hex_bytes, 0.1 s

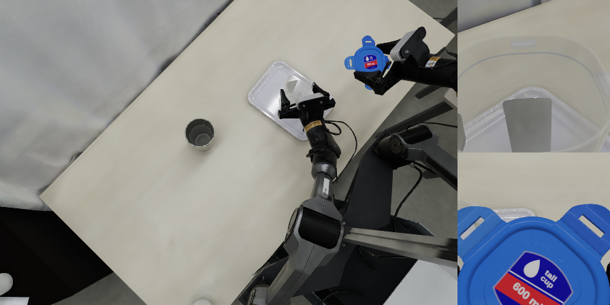R 349 679 351, -58 66 49, 65 1 76, 88. L 205 833 337, -21 35 91, 97 1 22, 91. Camera 965, -1 98 18, 100 1 0

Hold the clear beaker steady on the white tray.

7D67B88318137FF7EF3B47607FC8287F5875804129
